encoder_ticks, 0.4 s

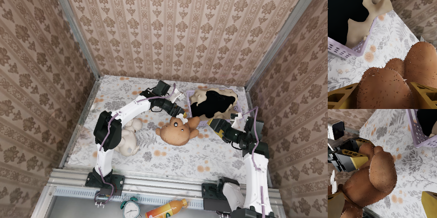R joints -11 54 52 -46 -51 28, 254 -224 253, 56 67 -48, -1 -58 -81, 82. L joints -33 116 99 -35 47 -4, 352 -73 198, -8 -84 -54, -69 -34 63, 49. Camera -115 -4 962, 54 3 -84, 9 -100 1
1921,2660,2636,1530,1470,2362,82,1674,3366,3179,1646,2587,1998,49

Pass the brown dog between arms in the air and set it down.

1969,2661,2623,1562,1479,2401,82,1675,3361,3179,1619,2617,1978,39
